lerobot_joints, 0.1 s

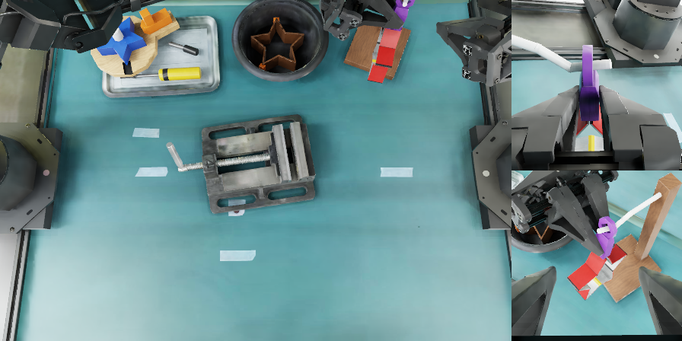R joints -6 -45 48 -47 57 67, 147 -247 271, 67 45 -59, 55 -84 0, 60. L joints 31 50 -37 -80 49 79, 220 -205 167, -32 -90 -29, -94 26 23, 14. Camera -139 0 674, 23 2 -97, 0 -100 -2
{"right_j1.pos": -5.9, "right_j2.pos": -45.3, "right_j3.pos": 48.1, "right_j4.pos": -46.9, "right_j5.pos": 57.5, "right_j6.pos": 66.8, "right_grip.pos": 78, "left_j1.pos": 31.1, "left_j2.pos": 50.4, "left_j3.pos": -36.9, "left_j4.pos": -79.8, "left_j5.pos": 48.8, "left_j6.pos": 79.1, "left_grip.pos": 18}

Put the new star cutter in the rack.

{"right_j1.pos": -5.9, "right_j2.pos": -45.3, "right_j3.pos": 48.1, "right_j4.pos": -46.9, "right_j5.pos": 57.5, "right_j6.pos": 66.8, "right_grip.pos": 78, "left_j1.pos": 31.1, "left_j2.pos": 51.0, "left_j3.pos": -37.3, "left_j4.pos": -80.0, "left_j5.pos": 47.1, "left_j6.pos": 85.4, "left_grip.pos": 0}
